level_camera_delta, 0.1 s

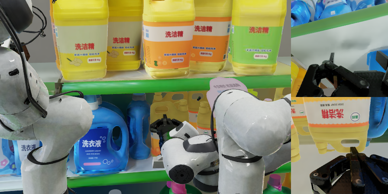R 71 446 1249, -10 -14 99, -100 -1 -10, 0. L -452 253 1187, 1 89 45, -100 -2 6, 87. Camera 638, 0 28 96, 100 0 0

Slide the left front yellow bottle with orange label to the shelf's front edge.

R498499509500500500500
